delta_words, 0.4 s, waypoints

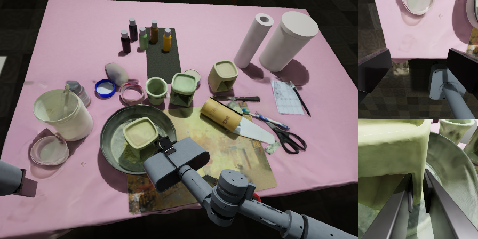R -12 569 224, -45 55 70, 84 1 54, 12. L -289 421 45, -3 100 1, 99 3 13, 87. Camera 615, 10 88 46, 99 -11 0

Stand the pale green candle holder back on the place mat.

R right 2 up 12 near 1 tipaway 0 close 12 L right 0 tipaway 0
